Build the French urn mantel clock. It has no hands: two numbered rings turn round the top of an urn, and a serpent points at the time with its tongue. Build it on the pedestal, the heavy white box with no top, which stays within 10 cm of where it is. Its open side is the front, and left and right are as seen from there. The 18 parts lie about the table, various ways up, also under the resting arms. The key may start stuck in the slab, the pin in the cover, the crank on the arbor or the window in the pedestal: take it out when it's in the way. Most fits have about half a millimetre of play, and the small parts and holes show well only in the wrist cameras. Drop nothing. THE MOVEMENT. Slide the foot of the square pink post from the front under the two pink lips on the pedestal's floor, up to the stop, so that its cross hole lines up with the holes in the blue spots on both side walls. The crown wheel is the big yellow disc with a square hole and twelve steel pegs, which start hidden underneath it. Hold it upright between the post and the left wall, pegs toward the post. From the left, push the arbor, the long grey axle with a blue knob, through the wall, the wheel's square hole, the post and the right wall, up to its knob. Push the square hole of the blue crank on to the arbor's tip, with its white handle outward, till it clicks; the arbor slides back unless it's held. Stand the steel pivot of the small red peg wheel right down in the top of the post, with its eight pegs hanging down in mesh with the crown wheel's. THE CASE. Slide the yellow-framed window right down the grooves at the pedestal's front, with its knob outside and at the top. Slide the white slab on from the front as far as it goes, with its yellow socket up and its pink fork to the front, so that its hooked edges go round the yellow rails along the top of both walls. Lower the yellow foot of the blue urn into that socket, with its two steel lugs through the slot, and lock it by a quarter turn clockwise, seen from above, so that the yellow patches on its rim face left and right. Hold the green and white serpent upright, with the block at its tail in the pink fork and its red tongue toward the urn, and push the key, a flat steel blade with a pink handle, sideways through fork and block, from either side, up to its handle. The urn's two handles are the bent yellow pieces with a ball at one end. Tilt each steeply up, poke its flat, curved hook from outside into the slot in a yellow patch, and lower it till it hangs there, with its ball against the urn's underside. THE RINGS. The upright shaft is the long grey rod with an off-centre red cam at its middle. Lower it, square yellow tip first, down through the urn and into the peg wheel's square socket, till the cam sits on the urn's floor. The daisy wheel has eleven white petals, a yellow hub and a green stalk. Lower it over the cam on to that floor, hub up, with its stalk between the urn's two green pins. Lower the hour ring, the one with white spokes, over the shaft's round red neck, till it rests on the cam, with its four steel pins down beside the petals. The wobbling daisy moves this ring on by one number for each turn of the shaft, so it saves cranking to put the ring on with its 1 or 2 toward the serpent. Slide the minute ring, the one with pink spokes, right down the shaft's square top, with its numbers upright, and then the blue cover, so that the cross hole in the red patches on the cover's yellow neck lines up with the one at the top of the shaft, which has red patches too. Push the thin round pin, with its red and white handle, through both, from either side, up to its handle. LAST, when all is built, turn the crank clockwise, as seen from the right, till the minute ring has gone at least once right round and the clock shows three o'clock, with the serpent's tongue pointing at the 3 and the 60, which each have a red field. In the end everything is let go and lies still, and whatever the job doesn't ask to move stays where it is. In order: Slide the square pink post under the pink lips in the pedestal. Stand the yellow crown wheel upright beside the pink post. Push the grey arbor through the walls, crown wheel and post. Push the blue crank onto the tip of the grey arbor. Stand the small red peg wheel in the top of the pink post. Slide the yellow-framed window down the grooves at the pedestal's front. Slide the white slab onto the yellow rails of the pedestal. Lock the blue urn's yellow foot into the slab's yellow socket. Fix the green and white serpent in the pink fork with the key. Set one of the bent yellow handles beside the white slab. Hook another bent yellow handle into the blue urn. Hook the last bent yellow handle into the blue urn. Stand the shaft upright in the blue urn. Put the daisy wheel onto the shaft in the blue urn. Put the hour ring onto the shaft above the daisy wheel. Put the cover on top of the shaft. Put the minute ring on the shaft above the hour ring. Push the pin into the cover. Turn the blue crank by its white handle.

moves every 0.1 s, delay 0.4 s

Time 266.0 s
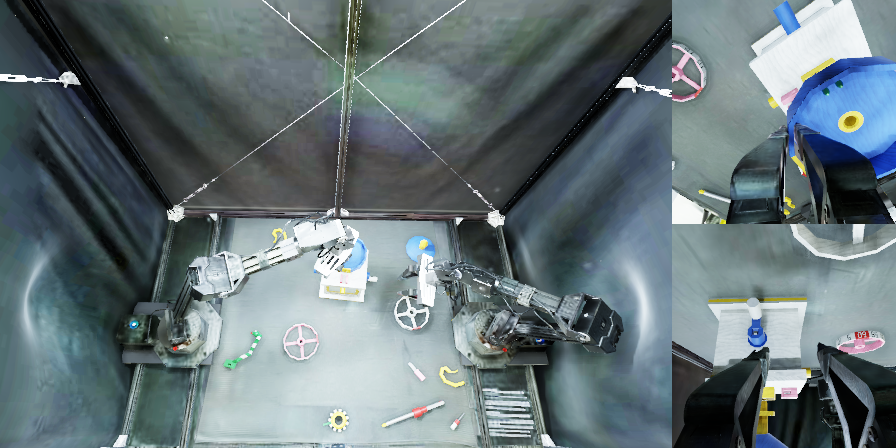C563 R556784341444583505492501400036 L507758347498600500558500582004

L498506500
L498507500
L498506500
L498506500
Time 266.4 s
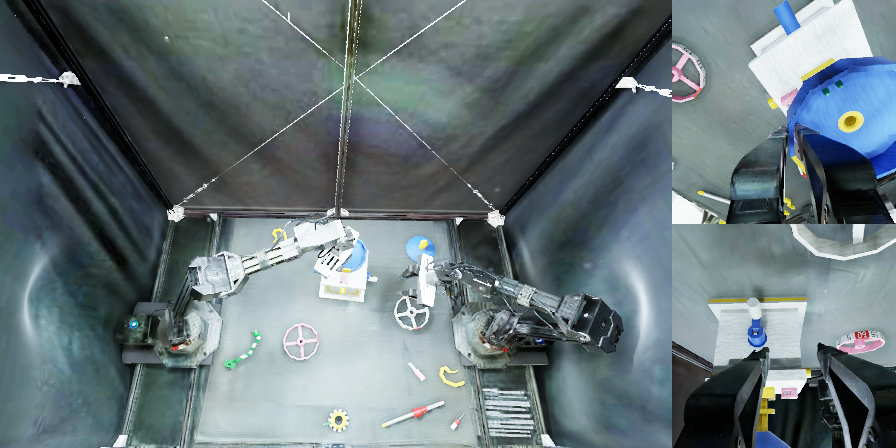C563 R556784341444583505492501400036 L507758347499600500558500582004

L498506500
L498506500
L499506500
L499506500
